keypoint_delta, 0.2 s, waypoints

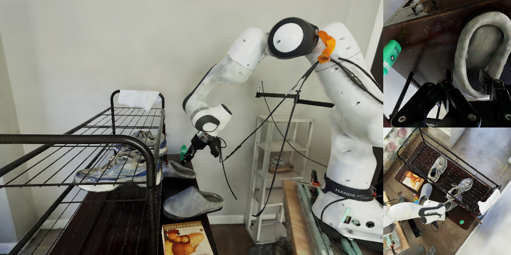R -14 416 872, -50 83 25, -19 17 -97, 48. Camera 510, 1 27 96, 100 -5 0

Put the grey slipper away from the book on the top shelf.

R490515504500501496502499504
